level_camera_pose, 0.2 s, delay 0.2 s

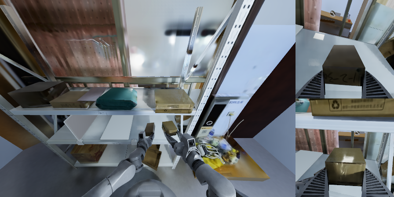R 175 530 368, -20 37 91, 98 0 21, 80. L 16 721 485, 24 50 83, 95 -30 -9, 88. Base. Camera 838, 0 54 84, 100 -1 0
R544633342480537591598500521080 L504680371524550583595470491088 B500500500

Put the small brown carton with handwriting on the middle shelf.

R544633342480537591598500521069 L514681380523551583597489480077
